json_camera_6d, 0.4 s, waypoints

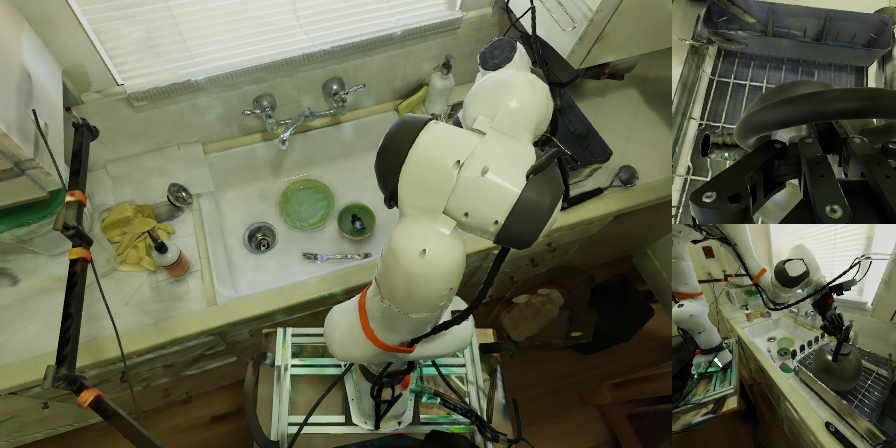R 482 -270 1059, 55 11 83, 44 81 -40, 16. Camera 1075, 0 -45 -89
{"arm": {"position": [0.482, -0.270, 1.059], "rotation": [0.708, -0.581, -0.401, 0.437, 0.807, -0.398], "gripper": 0.016}}

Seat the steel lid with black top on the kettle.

{"arm": {"position": [0.486, -0.265, 1.069], "rotation": [0.704, -0.585, -0.403, 0.440, 0.804, -0.400], "gripper": 0.000}}
